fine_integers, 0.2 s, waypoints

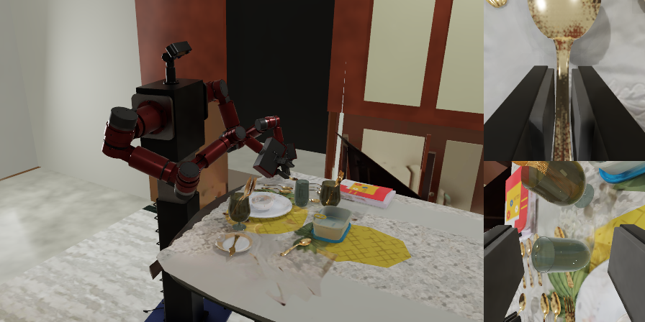R 557 -51 208, 64 42 -65, -18 -74 -65, 46. L 464 314 46, 29 -18 -94, -56 -83 -1, 8. Camera 937 -1680 859, -32 88 -34, 94 34 0
55658,-5121,20824,-23476,5329,-7690,4592,46414,31434,4551,28767,-8762,5165,811

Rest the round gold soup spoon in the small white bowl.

55658,-5120,20819,-23476,5333,-7689,4558,47293,30832,5652,28885,-8682,5151,148
